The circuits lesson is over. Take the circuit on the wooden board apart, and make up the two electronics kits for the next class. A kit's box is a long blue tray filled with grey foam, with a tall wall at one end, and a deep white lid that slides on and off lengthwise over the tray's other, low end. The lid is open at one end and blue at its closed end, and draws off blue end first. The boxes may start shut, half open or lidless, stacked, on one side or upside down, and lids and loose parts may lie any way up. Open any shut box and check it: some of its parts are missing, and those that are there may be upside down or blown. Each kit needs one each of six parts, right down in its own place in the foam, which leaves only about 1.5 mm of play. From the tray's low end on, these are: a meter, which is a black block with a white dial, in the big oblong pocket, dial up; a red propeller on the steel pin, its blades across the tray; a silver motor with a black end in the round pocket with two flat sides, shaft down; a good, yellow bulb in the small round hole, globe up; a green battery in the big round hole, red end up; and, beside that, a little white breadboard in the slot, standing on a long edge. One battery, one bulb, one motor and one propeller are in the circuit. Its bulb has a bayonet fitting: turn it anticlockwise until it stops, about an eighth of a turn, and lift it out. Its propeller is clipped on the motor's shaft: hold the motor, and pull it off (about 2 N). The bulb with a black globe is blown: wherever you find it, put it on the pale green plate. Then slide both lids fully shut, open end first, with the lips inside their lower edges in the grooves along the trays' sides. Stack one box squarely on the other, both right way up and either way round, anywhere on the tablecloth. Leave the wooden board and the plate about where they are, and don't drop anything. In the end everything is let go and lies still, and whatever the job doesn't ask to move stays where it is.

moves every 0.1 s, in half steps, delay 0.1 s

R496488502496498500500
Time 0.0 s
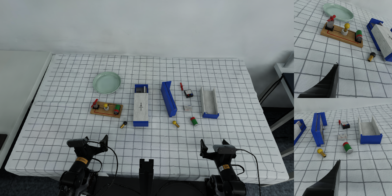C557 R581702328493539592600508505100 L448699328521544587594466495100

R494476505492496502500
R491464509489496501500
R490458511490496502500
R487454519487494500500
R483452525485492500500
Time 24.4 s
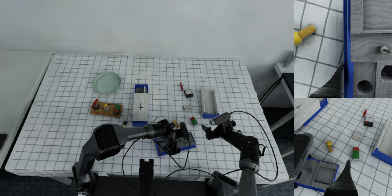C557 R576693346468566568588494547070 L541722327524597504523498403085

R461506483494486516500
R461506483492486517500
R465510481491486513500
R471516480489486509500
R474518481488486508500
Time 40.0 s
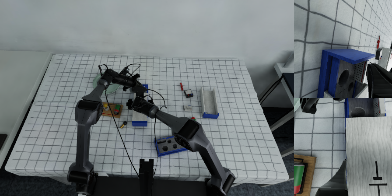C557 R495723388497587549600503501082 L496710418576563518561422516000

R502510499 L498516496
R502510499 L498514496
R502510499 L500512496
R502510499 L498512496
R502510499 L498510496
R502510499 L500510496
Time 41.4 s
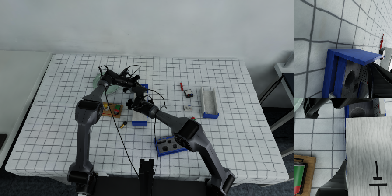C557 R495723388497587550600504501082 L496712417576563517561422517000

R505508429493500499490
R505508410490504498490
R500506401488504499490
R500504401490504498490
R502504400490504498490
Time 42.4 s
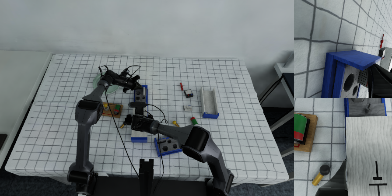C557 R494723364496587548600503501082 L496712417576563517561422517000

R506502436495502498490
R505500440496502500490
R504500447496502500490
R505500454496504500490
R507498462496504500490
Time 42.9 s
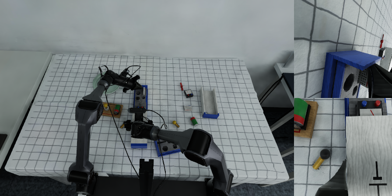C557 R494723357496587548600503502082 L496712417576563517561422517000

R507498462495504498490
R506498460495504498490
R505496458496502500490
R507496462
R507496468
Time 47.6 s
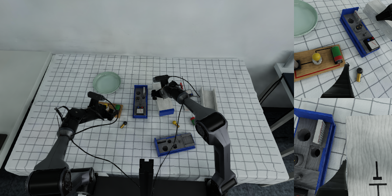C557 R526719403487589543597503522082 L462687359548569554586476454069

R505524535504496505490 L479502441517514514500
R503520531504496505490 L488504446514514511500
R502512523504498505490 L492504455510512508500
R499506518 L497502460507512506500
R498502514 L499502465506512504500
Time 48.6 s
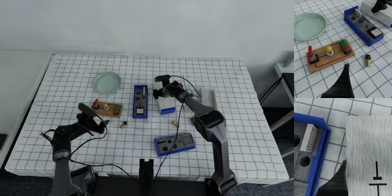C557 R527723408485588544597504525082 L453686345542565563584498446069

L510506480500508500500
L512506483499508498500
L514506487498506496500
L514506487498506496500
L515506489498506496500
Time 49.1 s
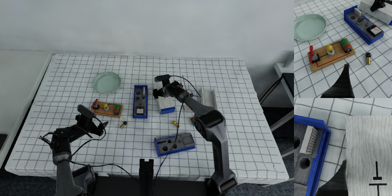C557 R527723408484588545597504525082 L453686344542564564583500445069

L515506489497506497500
L511504491497506497500
L508502494
L505502496
hold
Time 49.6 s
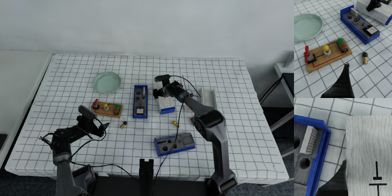C557 R527723408484588545597504525082 L454687343545564562582498443069

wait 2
R500506500
R499512498
R499512498
R501516497499500498490
R502520495
R502524495
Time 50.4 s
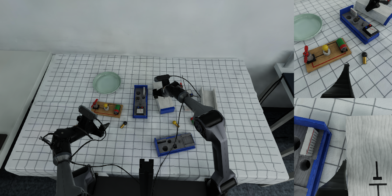C557 R526724409484587546597505525082 L454687342545564562582498443069

R502524495
R504520494
R503518492
R500500500500500500490
hold
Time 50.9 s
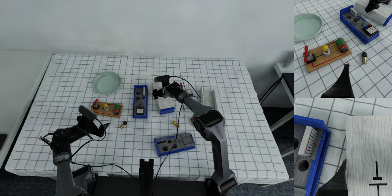C557 R526725409484587546597505525082 L454687342545564562582498443069

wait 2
R500502500500500500516 L512516508491500509500
R499502498500500500516 L523530516481502516500
R502502499500500500510 L526534528475498522478
L525536539472496526478
R501502497 L528538542472496526489
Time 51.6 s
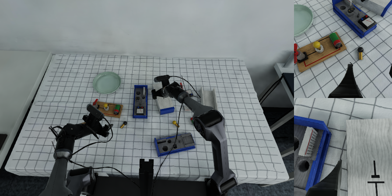C557 R526725409483587546597505525096 L460692344540577550579498439049

R501504497 L530538541472496526500
R504490489 L532540540472496526500
R507476481 L536540541472498526500
R509458472 L539544541473498523500
R508442465 L540548539472500524500
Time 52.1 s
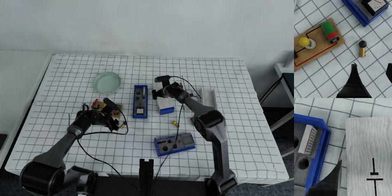C557 R527724408484587546597505525096 L467701351526591531579499438048

R516436453 L539558533472500524500
R523436441500498500500 L538564531472502524500
R519456451 L528548522481500516500
R524464447503494501500 L519536518487500510500
R531468437504492500500 L516532517493500508500
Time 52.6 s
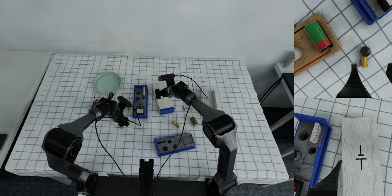C557 R531712400483586548597505525096 L475713356511599511578498437048

R536464430507490501500 L516534517493500508500
R542460434512490503491 L513522514495500504500
R545462435513490505491 L509510511
R547466434513490505482 L508502507
R548472432513490505482 L506500508
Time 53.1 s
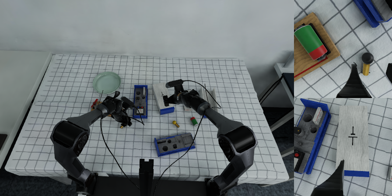C557 R539705386479583551595505532085 L477718358508599507578498437048

R548474432513490505490 L506500508
R548476432514490502500 L506500508
R532482454510492502500 L504500505
R532486454510492502500 L503498503
R539486447511492504500
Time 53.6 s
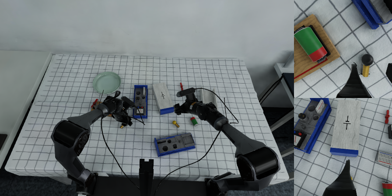C557 R548700373473579555592505538072 L477718359508599507578498437048

R548484436512490503500
R532488454510492502500
R531488453510490502500
R538488445510490502500
R545490431511488504500
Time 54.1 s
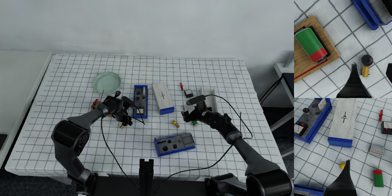C557 R558697362468573561590504543072 L477718359508599507578498437048

R526494446506490504500
R520496449506488504500
R523494450506488504500
R524494447506488504500
R515494451504488505500
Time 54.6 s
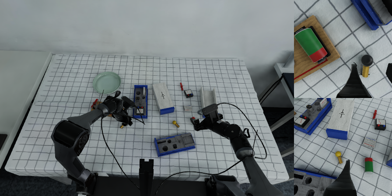C557 R566695353465569563589502546072 L477718359508599507578498437048

R507496462503488503500
R503496468502488504500
R500496471502490504500
R499496474503492505500
R495498476503492505500
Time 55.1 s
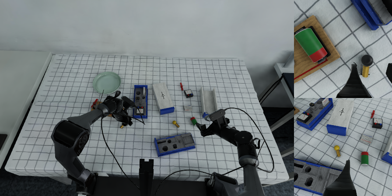C557 R570693348463567565587501549072 L477718359508599507578498437048

R496498478503492505500
R496496478502492504500
R494496478502492504500
R491498484500492504500
R488500488500494504500
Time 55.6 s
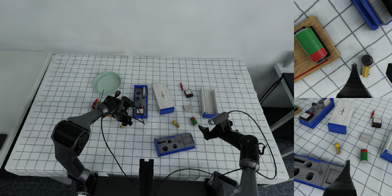C557 R572693344461565565586501551072 L477718359508599507578498437048

R488500492500494504500
R488500492500496504500
R486498493500496504500
R486500493500496504500
R489500494
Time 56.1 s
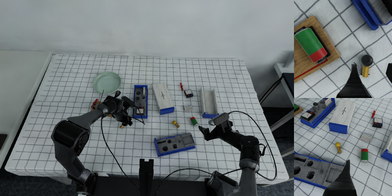C557 R572693344460565565586501552072 L477718359508599507578498437048

R492500497
R495498498
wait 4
L502514499
L504524498502502499500
L504524498
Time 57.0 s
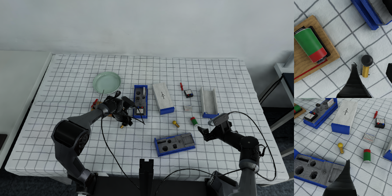C557 R571693343458564564585503552072 L478718359508599507578498437048

L502526499
L502526499
L502526499
L501524497
L499522498
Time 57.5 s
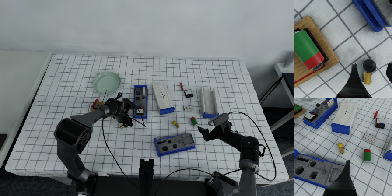C557 R571693343458564564585503552072 L478723359508599508578499437048

L499524498
L500524500
L499518498
L499512498
L500508496500500500494
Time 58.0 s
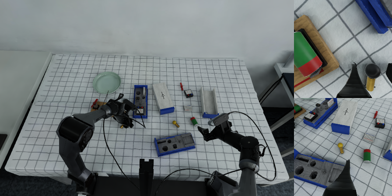C557 R571693343458564564585503552072 L478725360508599508578499437048

L500508496500500500494
L498508496500500500488
L498508496500500500488
L498506496500500500488
L499504498500500500488
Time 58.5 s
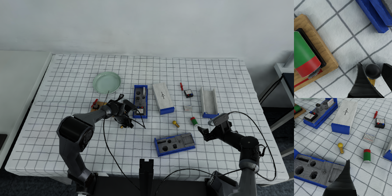C557 R571693343458564564585503552072 L478726359508599508578499437030

L500502500500500500488
L500500500500500500488
L500500500500500500488
L500500500500500500494
L500500500500500500494
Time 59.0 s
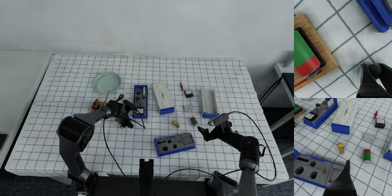C557 R571693343458564564585503552072 L478726359508599508578499437021

L500500500500500500494
L500500500500500500504
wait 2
L500484500
L500468500
L494446507
L493426519503496497500
L480414553507488492500
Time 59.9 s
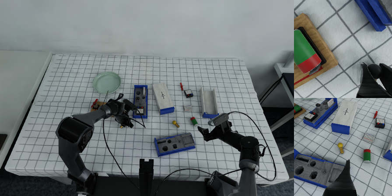C557 R571693343458564564585503552072 L478723359508599507578498437021

L464412580510482489500
L460426589511480486500
L462442584509482487500
L465458578508484488500
L475474551503490492500
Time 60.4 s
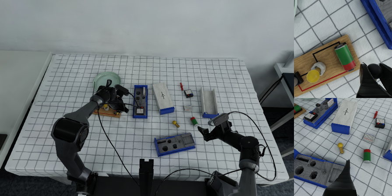C557 R571693343458564564585503552072 L471710375513598515584497446021

L476478553504490489500
L472480564504488489500
L467478577508484488500
L475480556505488491500
L473484556505488491500
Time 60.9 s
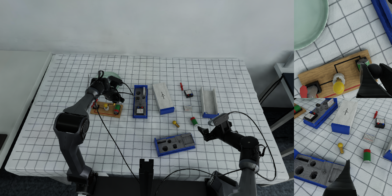C557 R571693343458564564585503552072 L465707388517596520589493454021

L471486566506486489500
L465488578508484488500
L473488556507488490500
L474490558507488490500
L471492566508488488500
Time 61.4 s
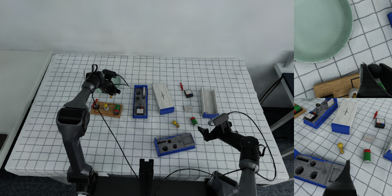C557 R571693343458564564585503552072 L459707400521595525592490463021

L466494579509486487500
L473492556507490490500
L475496556507488490500
L472498564507486490500
L467502577508484488500
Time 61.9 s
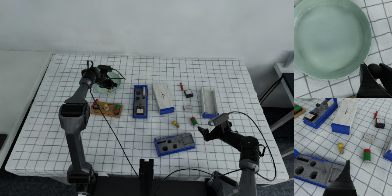C557 R571693343458564564585503552072 L454709413524592531594486470021

L473498556506488489500
L475502551506488489500
L477504550506488489500
L478504552507488490500
L477502546507488490500
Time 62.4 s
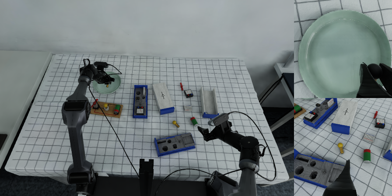C557 R571693343458564564585502552072 L448714427526589536596481478021

L483496534506490493500
L487494528506490493500
L488492526506492493500
L488492526506492493500
L488490526506494495500
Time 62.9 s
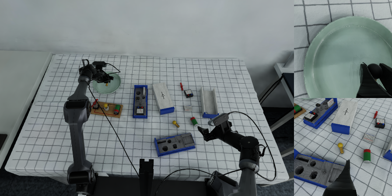C557 R571693343458564564585502552072 L446717431527588538596479481021

L489490523506494495500
L490490522506494495500
L489488523506494495500
L490484520506494495500
L491482515505494497500
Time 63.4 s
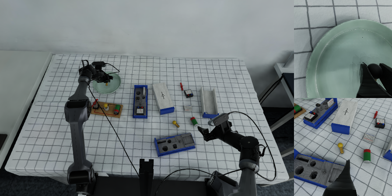C557 R571693343458564564585502552072 L444720434528588539596477483021

L493480510505496497500
L493478510505496497500
L493478510505496497500
L493480510505496497500
L495480509
L497482508
